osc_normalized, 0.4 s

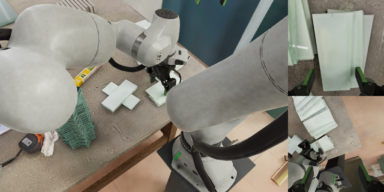R 299 -587 322, 2 16 -99, -44 -89 -15, 91. L 284 -380 24, -1 0 -100, -100 -5 1, 84. Camera -122 -1 710, 48 -35 -80, -59 -81 1

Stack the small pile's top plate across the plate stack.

[0.000, 0.000, 0.000, 0.000, 0.000, 0.000, -1.00, 0.006, -0.002, 0.006, -0.004, 0.001, 0.000, 0.56]
